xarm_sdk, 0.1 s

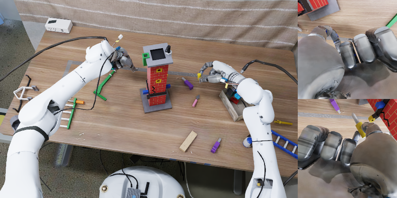R 650 -213 220, 0 61 -79, -98 16 12, 11, tips -44 -152 230, -44 -171 231, -20 -143 135, 1 -143 131, 21 -149 124. L 693 83 156, -32 -47 -82, 71 45 -54, 0, tips -57 161 212, -58 167 214, -32 149 122, -11 151 120, 9 156 112. Camera 32 -62 1116, 47 6 -88, 12 -99 0
right.set_servo_cartesian([650.2, -213.2, 220.0, 171.4, 36.8, -104.4])
right.set_gripper_position(99)
right.move_thumb(-43.8, -152.4, 230.1)
right.move_index(-44.1, -170.8, 230.9)
right.move_middle(-20.0, -142.5, 134.5)
right.move_ring(1.0, -143.4, 131.3)
right.move_little(20.7, -148.9, 123.7)
left.set_servo_cartesian([693.0, 82.9, 155.9, -146.8, 11.0, 129.6])
left.set_gripper_position(0)
left.move_thumb(-56.6, 161.4, 212.5)
left.move_index(-58.4, 166.9, 213.7)
left.move_middle(-31.6, 148.8, 122.2)
left.move_ring(-10.8, 150.9, 119.9)
left.move_little(9.0, 156.3, 112.5)

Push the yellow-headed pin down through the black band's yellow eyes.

right.set_servo_cartesian([662.7, -187.6, 217.6, 171.8, 39.7, -102.9])
right.set_gripper_position(0)
right.move_thumb(-44.0, -151.9, 230.3)
right.move_index(-44.0, -170.6, 230.8)
left.set_servo_cartesian([692.9, 82.9, 155.7, -146.8, 11.0, 129.7])
left.move_thumb(-56.8, 160.8, 212.8)
left.move_index(-58.2, 166.5, 213.5)
